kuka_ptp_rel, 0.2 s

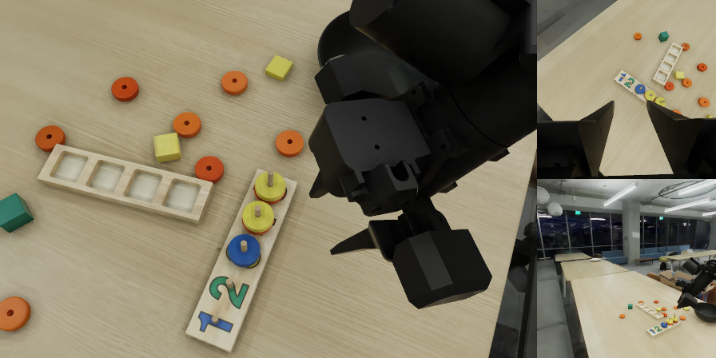R joints -9 97 94 -57 -16 -26, 419 -19 190, 52 20 -83, 37 -93 0, 48. Camera 456 129 549, 4 -44 -89, -100 -9 -1

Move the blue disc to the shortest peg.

PTP_REL {A1 -0.22, A2 2.31, A3 1.54, A4 -0.80, A5 -0.29, A6 -1.83}
GRIP(48.2)
